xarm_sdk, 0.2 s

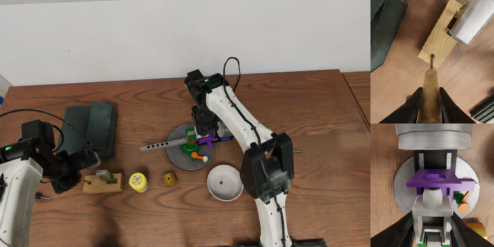R 405 -84 127, 0 2 -100, -98 -18 0, 35. L 253 325 162, 9 3 -100, -85 -51 -9, 18. Camera 55 -3 819, 48 -3 -88, -6 -100 -1
right.set_servo_cartesian([405.1, -83.7, 127.2, -179.9, 0.9, -79.9])
right.set_gripper_position(333)
left.set_servo_cartesian([252.9, 325.0, 162.5, -174.9, -1.3, -59.1])
left.set_gripper_position(173)

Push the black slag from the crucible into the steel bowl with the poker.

right.set_servo_cartesian([403.2, -83.9, 119.3, -179.7, 1.0, -79.8])
right.set_gripper_position(223)
left.set_servo_cartesian([255.2, 325.4, 157.4, -175.7, -1.3, -59.2])
left.set_gripper_position(41)
